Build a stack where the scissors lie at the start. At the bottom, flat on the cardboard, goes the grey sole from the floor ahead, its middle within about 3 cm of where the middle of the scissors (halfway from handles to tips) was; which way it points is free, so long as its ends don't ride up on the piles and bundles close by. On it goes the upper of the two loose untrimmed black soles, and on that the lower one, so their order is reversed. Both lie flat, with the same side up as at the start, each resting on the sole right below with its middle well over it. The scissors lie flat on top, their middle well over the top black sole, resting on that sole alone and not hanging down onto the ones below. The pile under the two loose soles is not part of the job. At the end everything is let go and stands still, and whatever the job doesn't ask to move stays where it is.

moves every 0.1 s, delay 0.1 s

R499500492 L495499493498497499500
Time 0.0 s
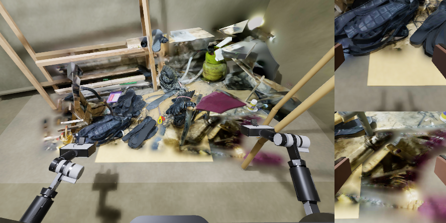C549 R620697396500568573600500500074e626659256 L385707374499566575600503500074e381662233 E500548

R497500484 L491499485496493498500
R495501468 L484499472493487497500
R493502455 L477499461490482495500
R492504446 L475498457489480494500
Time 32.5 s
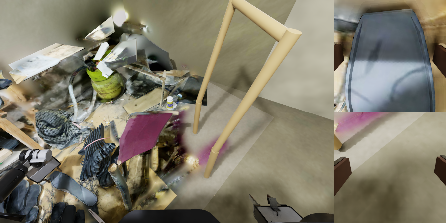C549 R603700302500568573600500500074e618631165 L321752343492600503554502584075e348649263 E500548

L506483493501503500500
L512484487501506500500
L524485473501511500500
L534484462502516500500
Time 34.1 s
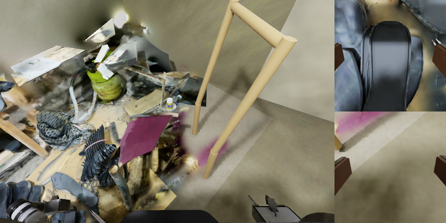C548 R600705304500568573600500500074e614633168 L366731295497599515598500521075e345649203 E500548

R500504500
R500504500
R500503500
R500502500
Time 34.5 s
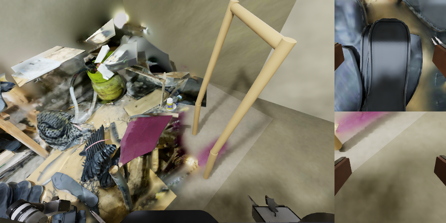C548 R600706304501568573600500500074e614634168 L366731295497599515598499521075e346649202 E500548

Le496499502
Le496499502
hold
L501506499499501500500
L501512498497501500500
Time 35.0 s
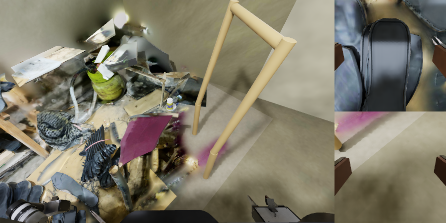C548 R600707304501568573600500500074e614634168 L366732295497599515598499521075e347649202 E500548

L501522497495501500500
L501531497495501500500
L501527498
L501521499
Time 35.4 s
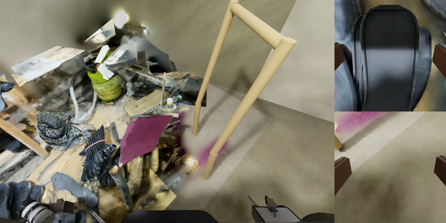C548 R600707304501568573600500500074e614634168 L367743293498600509598501520075e348651206 E500548

L500514499
L500508500
L500504501
L500502500
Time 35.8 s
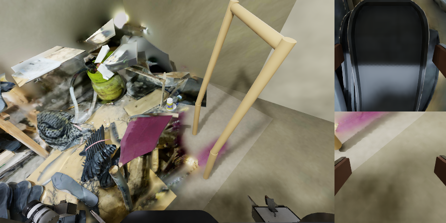C548 R600707304501568573600500500074e614634168 L367748293498600509598501520075e349652207 E500548

L500501500500500500460
L500500500499500500460
L500499500500500500460
L500499501500500500460
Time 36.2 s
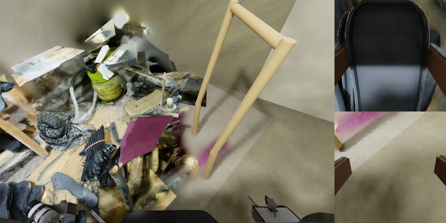C548 R600707304501568573600500500074e614634168 L367748293498600508598501520059e349652208 E500548

L500500499499500500460
L500495501
L500490500
L498483502
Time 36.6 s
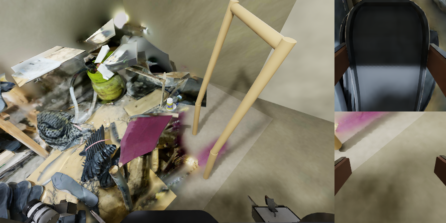C548 R600707304501568573600500500074e614634168 L367746293498600508598501520059e348652208 E500548

L496477504
L496482505
L496488506
L497493504
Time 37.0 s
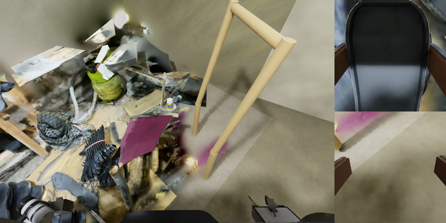C548 R600707304501568573600500500074e614634168 L365739295498600508598501520059e346651208 E500548

L499498501e504501498
Le505501498
hold
hold
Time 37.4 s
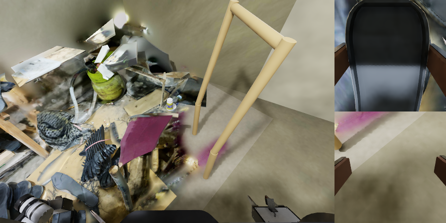C548 R600707304501568573600500500074e614634168 L365738296498600508598501520060e347651209 E500548

hold
L495500506500497499490
L490500512500494499490
L480499524499489500490
L472500533499484499490
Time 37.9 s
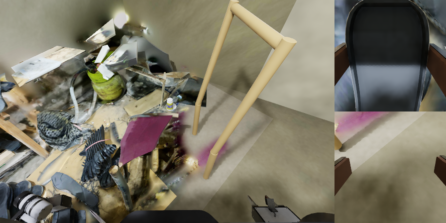C548 R600707304500568573600500500074e614634168 L361738299498600507596500527059e347652212 E500548

L467499540500482499490
L464499543499480499490
L463499546499479499490
L464498545499480499490
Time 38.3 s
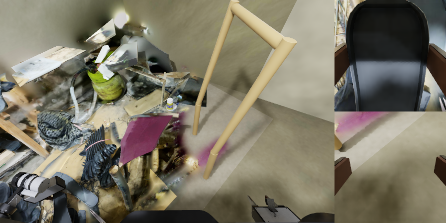C548 R600707304501568573600500500074e614634168 L344739318498600504582500557059e347655231 E500548

L463498545499480499490
L464499545499480499490e503498553
L468498540499478499490e505496550
L472498536499476498490
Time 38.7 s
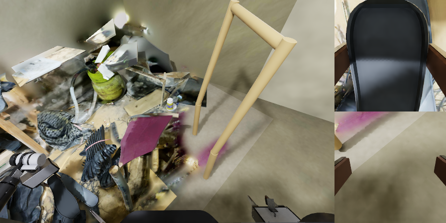C548 R600707304501568573600500500074e614634168 L328739336498600501559500581059e347655252 E500548

L479506527499487499490
L485511521
L492513510
L499513503
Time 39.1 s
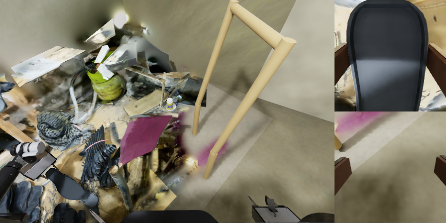C548 R600707304501568573600500500074e614634168 L321743345499600500549500587059e347652265 E500548

L501514500
L500513500
L500512500500499500490
L501512500
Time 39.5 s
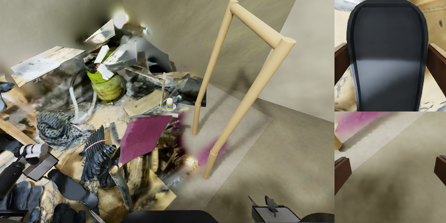C548 R600707304501568573600500500074e614634168 L321749345499600500549500587059e347652267 E500548

L501512500
L501512500500499500490
L501510500
L501508500
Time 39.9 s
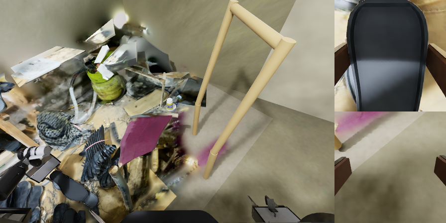C548 R600707304501568573600500500074e614634168 L321754345499600501548500588059e348651269 E500548

L500505500
L500502500
L501501500500499500515
L501500500500499500515
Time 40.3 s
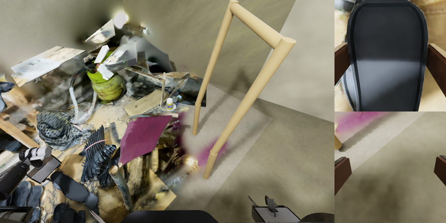C548 R600707304501568573600500500074e614634168 L321756345499600500548500588062e349651270 E500548

L500499500500500500509
hold
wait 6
L501492500
L501485500
